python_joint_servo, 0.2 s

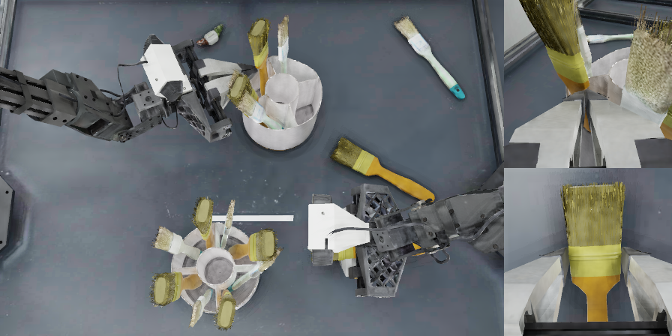R joints 10 1 48 -10 24 21, -49 -148 39, 0 29 -96, 100 -2 -1, 37. L joints 23 25 40 0 -58 0, 204 3 110, 41 -90 -12, -91 -42 1, 0. Camera -148 -4 822, 28 0 -96, -1 -100 0
right.servo_j([0.167, 0.013, 0.834, -0.169, 0.422, 0.375])
right.gripper.move(0.037)
left.servo_j([0.404, 0.430, 0.697, 0.005, -1.009, -0.006])
left.gripper.move(0.000)

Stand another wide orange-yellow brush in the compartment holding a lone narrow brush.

right.servo_j([0.080, -0.207, 0.961, -0.194, 0.349, 0.403])
right.gripper.move(0.000)
left.servo_j([0.402, 0.453, 0.722, 0.010, -0.974, 0.000])
